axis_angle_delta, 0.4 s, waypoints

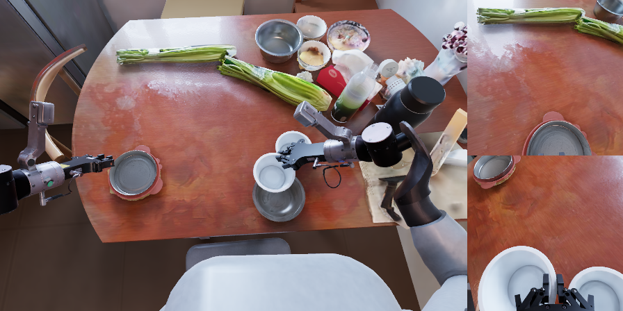R 383 -130 117, 24 69 -68, 84 -50 -21, 10. L 409 346 136, 51 -40 -76, -33 -91 25, 21. Camera 117 26 822, 37 -3 -93, -9 -100 0

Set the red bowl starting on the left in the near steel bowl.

right position: -2.5 -0.9 -0.6; rotation: -0.33 -0.94 0.03 0.1; gripper: 0.0
left position: 0.0 0.0 0.0; rotation: -0.53 0.77 0.37 0.1; gripper: 2.2
